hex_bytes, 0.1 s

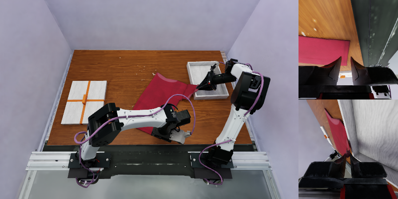R 312 776 526, -73 64 24, 61 77 -20, 11. L 47 793 252, -1 100 2, -34 2 -94, 30. Camera 844, 1 87 49, 100 -2 0

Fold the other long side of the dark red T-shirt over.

800800800800800800FFF8017FC8087FA80D809A76
